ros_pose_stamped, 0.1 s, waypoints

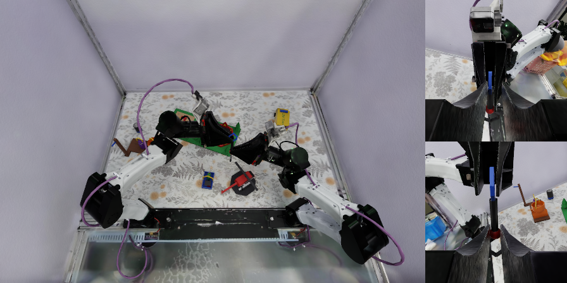R 179 -53 315, 24 93 28, 91 -12 -40, 15. L 196 -33 370, -9 -99 15, -91 14 40, 18. Camera -170 14 965, 51 2 -86, 0 -100 -2
right_pose: {position: {x: 0.1788, y: -0.0525, z: 0.3146}, orientation: {x: -0.541, y: -0.258, z: -0.515, w: 0.613}}
right_gripper: {position: 0.0149}
left_pose: {position: {x: 0.1957, y: -0.0330, z: 0.3695}, orientation: {x: 0.530, y: -0.382, z: 0.386, w: 0.651}}
left_gripper: {position: 0.0184}

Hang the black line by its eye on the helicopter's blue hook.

right_pose: {position: {x: 0.1781, y: -0.0528, z: 0.3143}, orientation: {x: -0.539, y: -0.260, z: -0.518, w: 0.612}}
right_gripper: {position: 0.0000}
left_pose: {position: {x: 0.1995, y: -0.0338, z: 0.3716}, orientation: {x: 0.524, y: -0.379, z: 0.407, w: 0.645}}
left_gripper: {position: 0.0193}
